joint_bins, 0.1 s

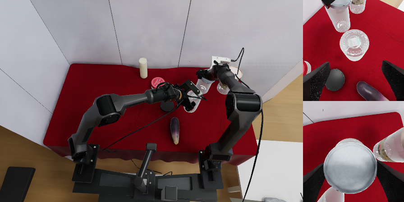R joints -2 102 -68 -12 29 15, 446 -330 170, 52 -6 -85, -12 -99 0, 89. L joints -62 126 -103 12 36 -17, 285 -191 183, 38 -49 -79, -80 -61 0, 99. Camera -195 -33 976, 50 3 -87, 5 -100 0

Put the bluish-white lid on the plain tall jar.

127 132 121 129 130 126 192 128 128 128 128 128 128 255
